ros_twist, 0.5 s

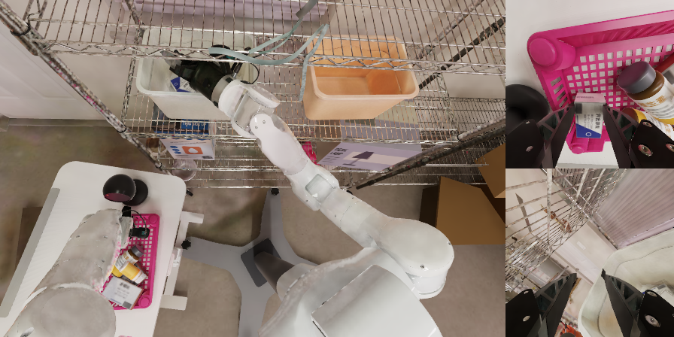R 661 8 425, 94 34 -4, 21 -66 -73, 48. L 432 393 44, 13 19 -97, -80 60 1, 42. Camera 225 91 876, 21 -22 -95, -52 -85 8

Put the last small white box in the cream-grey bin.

right_twist: {linear: {x: -0.156, y: 0.150, z: -0.031}, angular: {x: 0.07, y: -0.44, z: -0.15}}
right_gripper: {position: 0.078}
left_twist: {linear: {x: 0.004, y: -0.011, z: 0.062}, angular: {x: -0.27, y: -0.63, z: 0.22}}
left_gripper: {position: 0.000}
